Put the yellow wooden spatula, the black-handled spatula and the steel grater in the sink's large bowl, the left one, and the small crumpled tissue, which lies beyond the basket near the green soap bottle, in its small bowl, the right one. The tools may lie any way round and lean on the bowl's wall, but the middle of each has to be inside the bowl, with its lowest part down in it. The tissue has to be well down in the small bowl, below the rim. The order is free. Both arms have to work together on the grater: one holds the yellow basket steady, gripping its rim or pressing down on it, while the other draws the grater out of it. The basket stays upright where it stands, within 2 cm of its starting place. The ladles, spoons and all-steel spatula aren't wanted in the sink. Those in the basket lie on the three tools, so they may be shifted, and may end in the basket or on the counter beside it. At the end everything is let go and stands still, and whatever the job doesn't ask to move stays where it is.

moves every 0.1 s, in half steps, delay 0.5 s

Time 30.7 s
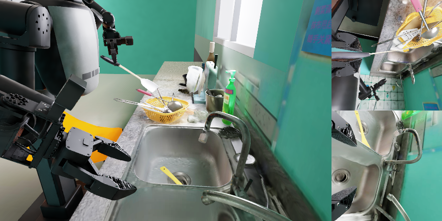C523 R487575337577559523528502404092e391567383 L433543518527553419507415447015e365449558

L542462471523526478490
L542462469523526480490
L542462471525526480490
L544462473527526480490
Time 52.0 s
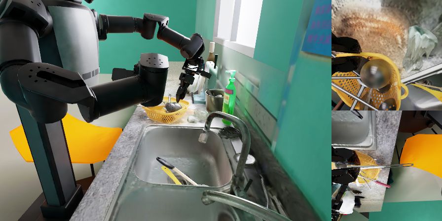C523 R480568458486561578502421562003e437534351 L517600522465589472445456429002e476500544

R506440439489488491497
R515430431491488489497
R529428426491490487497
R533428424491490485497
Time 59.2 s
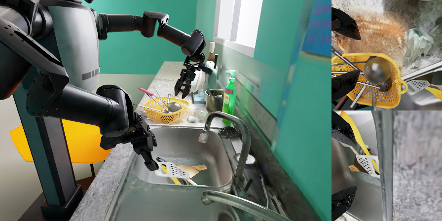C523 R493620418534582546488456589092e429514336 L519594524465589471446455429073e477497544

R547396537519492507500 L531424462496494468500
R547396537519494507500 L531420456496494466500
R545396537519492507500 L531420456496494466500e469462540
R545396537521492507500 L531418454496494466500e470464534
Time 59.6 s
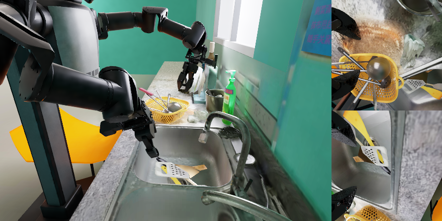C523 R494604421527579555487447584092e428508334 L523584526469591472445459427073e476491546

R547396537521494509500 L532420466500494466500
R545398537519492509500 L530422464498494468500
R545396537519492507500 L529422460498494468500
R545396537521494507500 L529422460498494466500
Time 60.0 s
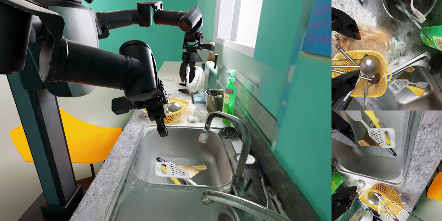C523 R501584429518572567486435575092e435503336 L529570519490595471441471425073e470484555

R543398537521494509500 L529422460498494466500e470470524
R543400537519492509500 L529422462498494466500e469468520
R545398537519492509500 L528426468500494468500
R532440522512498505500 L513458481499496482500
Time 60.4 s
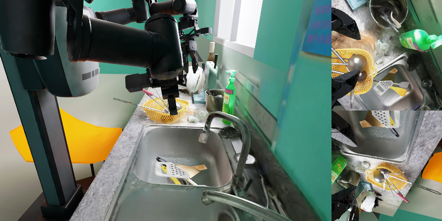C523 R508563437508563577486424563092e445498343 L535556512514595471440484421073e465479561

R516482505 L501486492500500494500
R502504496
R502504496
R500504498 L504498500
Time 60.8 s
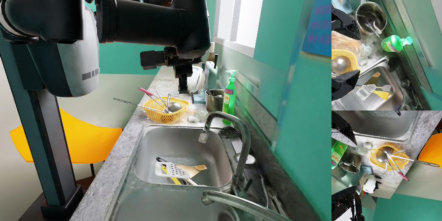C523 R515542445498551586489415551092e455494352 L541540504537588471442497419073e460475566

R500504498 L504498500
L502498500
hold
L506504496498496500500e504502496
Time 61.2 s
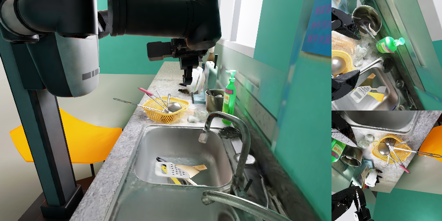C523 R518537447498548588489413548092e458492356 L541537502541586471443500418073e458474567

L519520489494488504500e517512487
L533550482491476513500e534526472
L543580477487464521500e549544459
L543606479488454529500e555560450
L533634488490444535500e554576444
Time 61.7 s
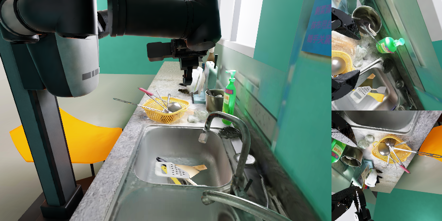C523 R518537447498548588490413548092e458492356 L542537502542586471443500418073e459475566

L516656495493440543500e548588441
L488668503497440548500e540594439
L466662508501444550500e528594442
L448646508503452548500e517584451
